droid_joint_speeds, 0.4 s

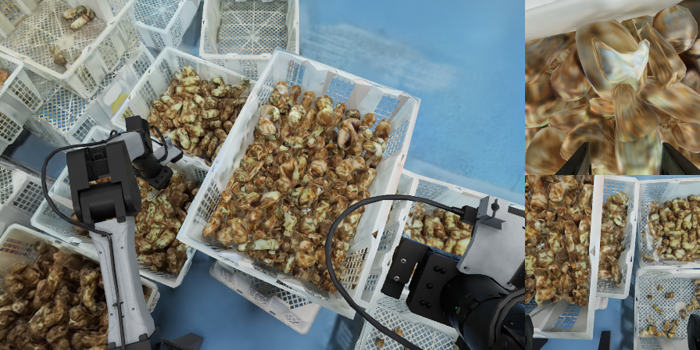R joints -12 77 98 -84 -5 -10, 272 -191 687, 47 0 -88, -1 -100 0, 98. L joints 33 166 112 -37 0 48, 389 402 159, -2 -1 -100, -27 -96 2, 43. Camera 160 3 1119, 34 11 -93, 33 -94 1

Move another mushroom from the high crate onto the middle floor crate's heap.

[0.00, 0.00, 0.00, 0.00, 0.00, 0.00, 0.00, 0.00, 0.00, 0.00, 0.00, 0.00, 0.00, 0.55]
